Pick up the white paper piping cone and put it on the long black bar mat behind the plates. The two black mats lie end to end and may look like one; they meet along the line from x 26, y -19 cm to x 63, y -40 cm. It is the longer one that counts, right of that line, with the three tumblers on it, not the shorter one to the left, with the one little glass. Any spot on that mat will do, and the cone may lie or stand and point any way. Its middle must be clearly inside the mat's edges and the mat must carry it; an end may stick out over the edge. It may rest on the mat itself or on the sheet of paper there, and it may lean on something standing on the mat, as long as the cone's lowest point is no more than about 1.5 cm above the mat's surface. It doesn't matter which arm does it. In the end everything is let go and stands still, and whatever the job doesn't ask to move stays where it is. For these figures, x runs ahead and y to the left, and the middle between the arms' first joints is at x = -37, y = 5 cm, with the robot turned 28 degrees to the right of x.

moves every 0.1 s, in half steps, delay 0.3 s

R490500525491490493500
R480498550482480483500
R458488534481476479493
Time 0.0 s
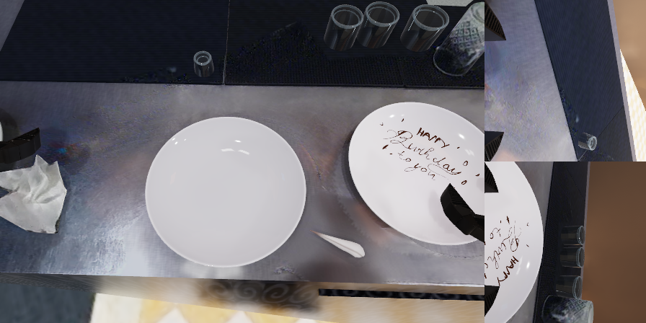C566 R597626301477529593597502523095e587646179 L402623328532558575592501461095e395627218

R441488503479476480493
R434488480481474481488e586460570
R438488470483474479490e609424541
R449492464481478477487
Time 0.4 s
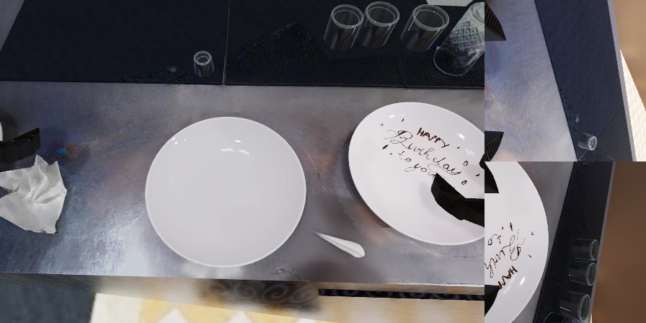C566 R591627306469544584593497536092e604643192 L402623328532558575592501461094e395627218

R450494456475478476491e632358537
R442494442472472473488e632328539
R438494434470470471491e623300540
R438500430468470471488e599288542
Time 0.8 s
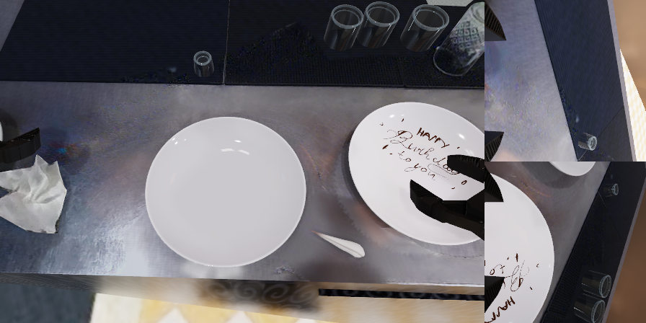C566 R579627301463557573586492551078e621630201 L402623328532558575592501461094e395627218

R443508434468472473491e563302548
R453516448473476476488
R457516453477476478491
R457520451479476479494
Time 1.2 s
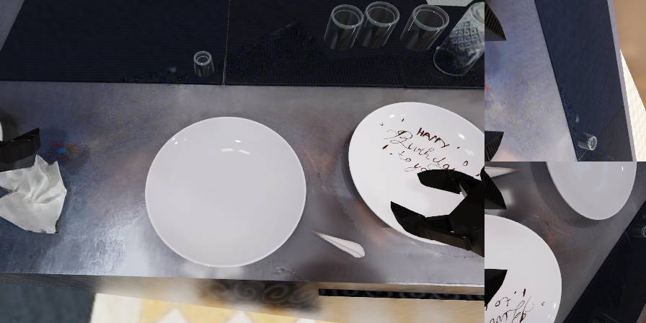C566 R566626290461575554572489568065e639598208 L402623328532558575592501461094e395627218

R457524449479476480500
R477518468486486488500
R484520475488488488500
R478524472486486488500
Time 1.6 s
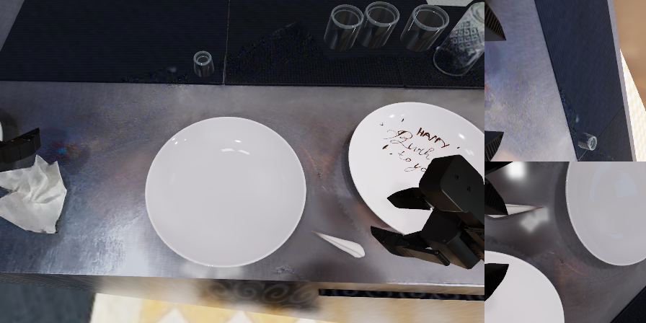C566 R557629280466587534558491581055e641567218 L402623328532558575592501461094e395627218

R480526471486486488500
R488516484493492493500e482476527
R495516493495494495500
R499520496493492495500
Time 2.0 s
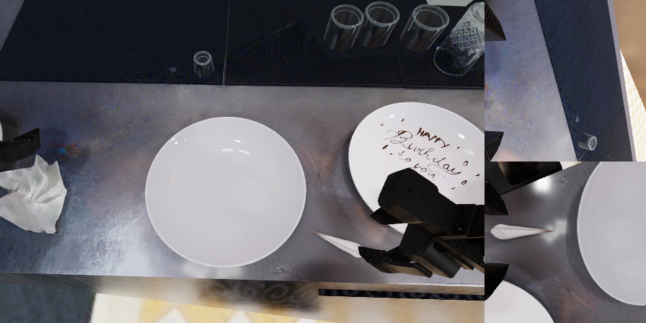C566 R552633273471593522549495587055e635551226 L402623328532558575592501461094e395627218

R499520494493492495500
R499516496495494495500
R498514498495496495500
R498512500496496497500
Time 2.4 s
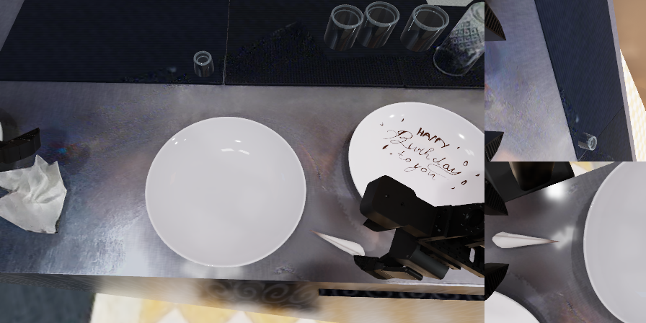C566 R551637271474595516544497590055e631547232 L402623328532558575592501461094e395627218

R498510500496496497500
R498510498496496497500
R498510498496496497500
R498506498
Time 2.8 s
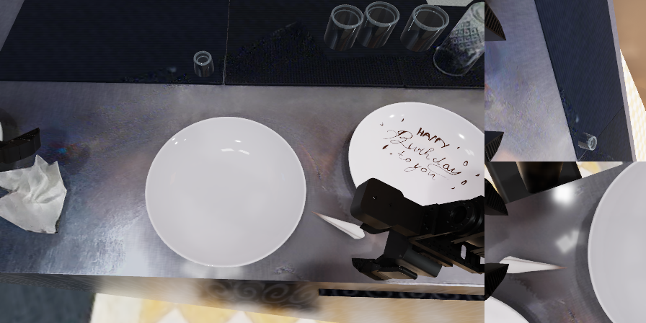C566 R551640271476596511541499591055e629545235 L402623328532558575592501461094e395627218

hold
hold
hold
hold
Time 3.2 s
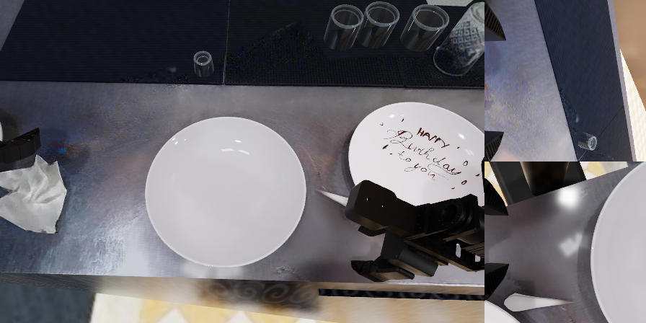C566 R551641270478597509539500592055e628544237 L402623328532558575592501461094e395627218

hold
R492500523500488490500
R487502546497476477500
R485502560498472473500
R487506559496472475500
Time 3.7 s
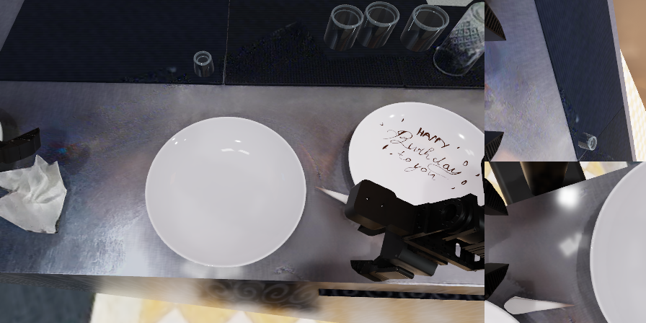C566 R551641271479597508537500593055e625543239 L402623328532558575592501461094e395627218

R491508557496472475500
R493510556498472475500
R494512552497474477500
R497514542497478479500
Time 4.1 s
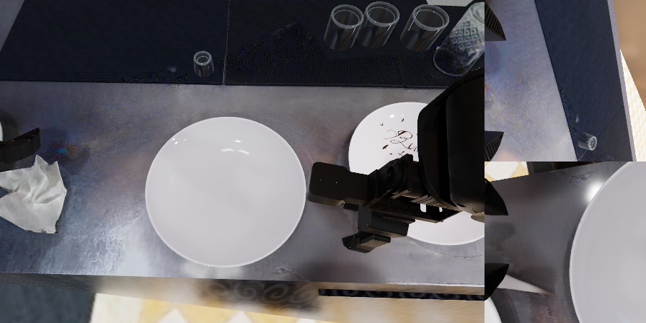C566 R548642282495600503517498598055e608535253 L402623328532558575592501461094e395627218

R501512535497484483500
R502512525498490490495
R503514519499494494495
R504514513499496496500
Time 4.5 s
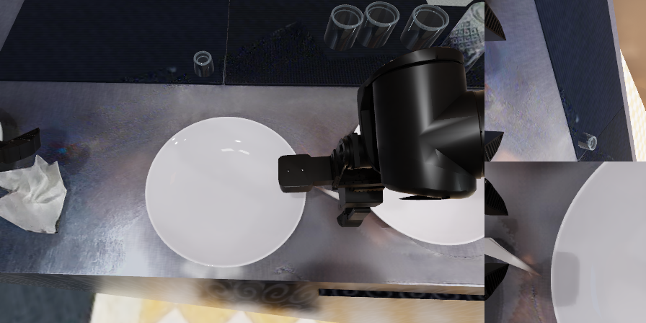C566 R547644292510599502498498600055e594534262 L402623328532558575592501461094e395627218

R504510511499498496500
R504508511501498496500
R502508510501498496500
R503508509498498498500
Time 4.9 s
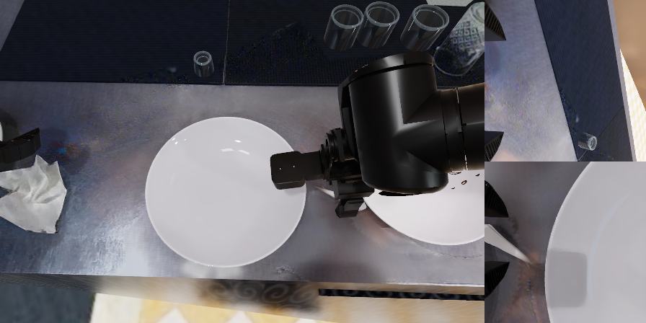C566 R547647296515599502494499600051e590535264 L402623328532558575592501461094e395627218

R503508509498496498500
R505506507
R504504503
hold
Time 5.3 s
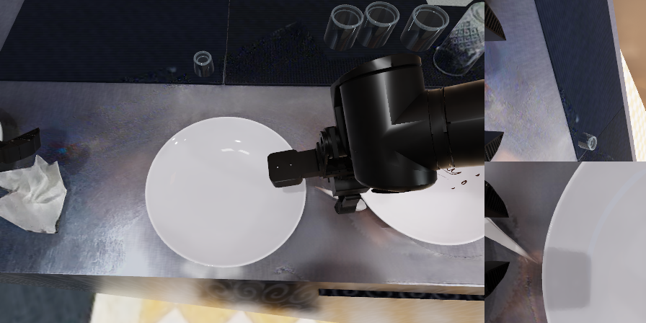C566 R547648298517599502491499600051e588535266 L402623328532558575592501461094e395627218

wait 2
R506514499
R509522497
R511524496
R509520495
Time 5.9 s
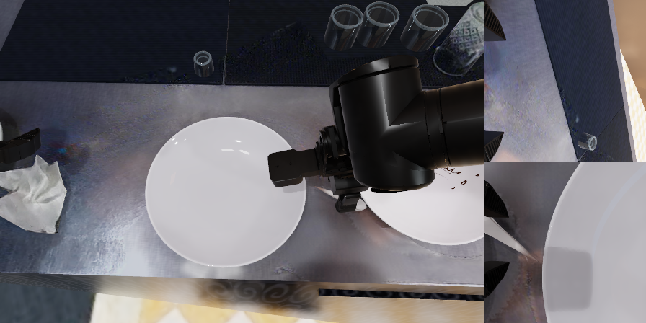C566 R548649299517599502491500600051e587536266 L402623328532558575592501461094e395627218

R509516497500502500500
R507512497
R507512497
R505510497
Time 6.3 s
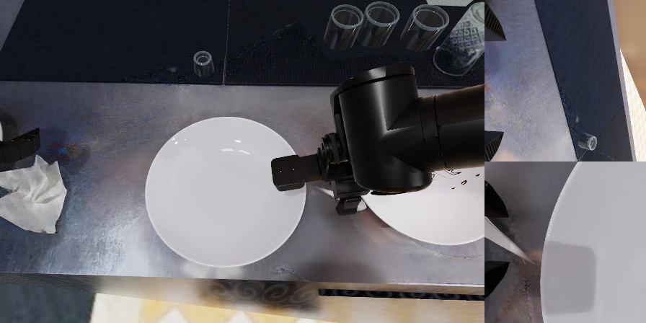C566 R550653299517598502491500600051e588538267 L402623328532558575592501461094e395627218

R505510497
R507510497e512512504
R504506499e512510502
R500502498498500502494
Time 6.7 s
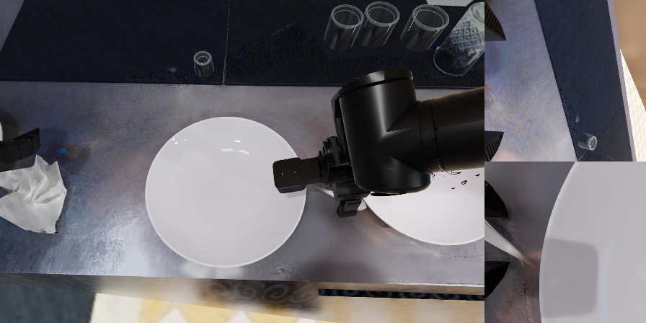C566 R550655298517599502491499600051e589539268 L402623328532558575592501461094e395627218

R500500498500500502494
R500500498500500500488
R503502496500500500488
R502502498500500500488
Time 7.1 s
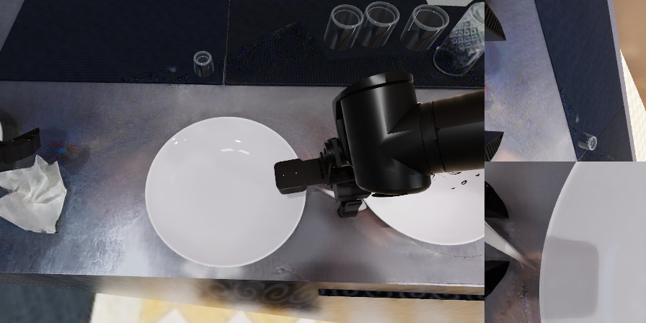C566 R551656298517599502491500600048e590541269 L402623328532558575592501461094e395627218

R503502496498500500488
R503500496498500500488
R503502496498500500488
R503502494498502500488
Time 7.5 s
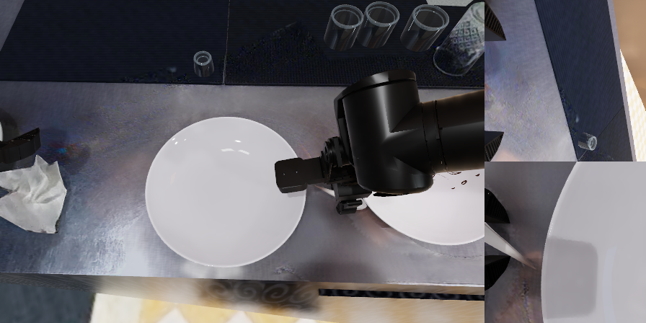C566 R551656299516599502491499600036e590541268 L402623328532558575592501461094e395627218

R503504492498502500488
R504504490498500500488
R504504490498500500489
R504504490498500500490
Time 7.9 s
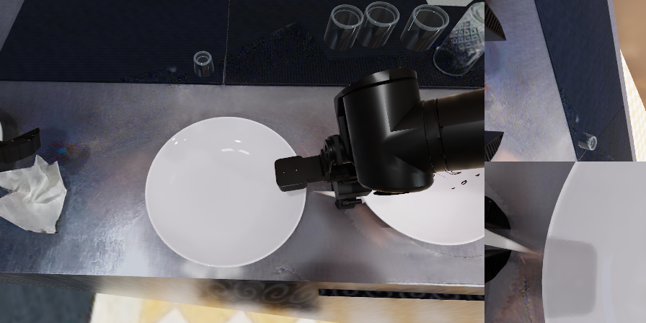C566 R551655299516599502491499600022e590540268 L402623328532558575592501461094e395627218

R502506488496500499492
R502506488496500499493
R502506488496500499493
R502506488496502499493
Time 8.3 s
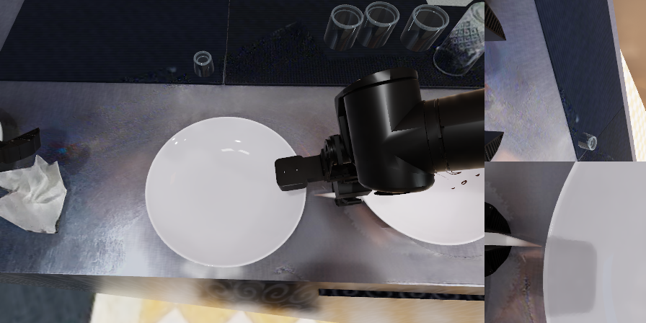C566 R551655300516599503491498600013e590540268 L402623328532558575592501461094e395627218

R502506488496502499494
R502506488498500500494
R504506488498500500495
R504506488496500499495
